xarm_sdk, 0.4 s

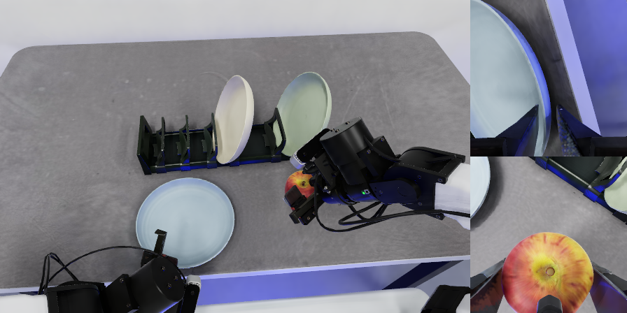R 248 -123 97, 45 34 -83, 60 -80 0, 66. L 155 134 18, 60 -22 -77, -72 29 -63, 16. Camera -41 25 607, 59 -5 -80, -8 -100 0
right.set_servo_cartesian([247.8, -122.6, 97.2, 179.7, -34.0, 37.3])
right.set_gripper_position(644)
left.set_servo_cartesian([154.8, 133.8, 18.4, -140.6, 1.2, -111.3])
left.set_gripper_position(158)

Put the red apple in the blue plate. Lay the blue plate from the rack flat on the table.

right.set_servo_cartesian([247.7, -122.6, 97.1, 179.7, -34.0, 37.4])
right.set_gripper_position(550)
left.set_servo_cartesian([138.5, 149.6, 54.3, -140.1, -0.9, -110.0])
left.set_gripper_position(277)
